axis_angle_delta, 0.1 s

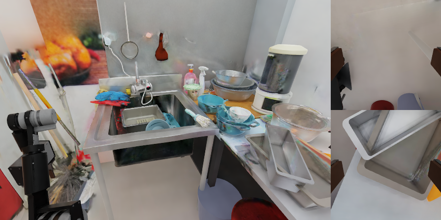R 445 -450 483, 32 -2 -95, 59 -78 22, 74. L 549 477 165, -2 0 -100, 100 3 -2, 74. Base. Head 0 28. Camera 123 2 727, 89 -1 -46, 0 -100 1

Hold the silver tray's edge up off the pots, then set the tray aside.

base: 0.7 -0.6 0.4
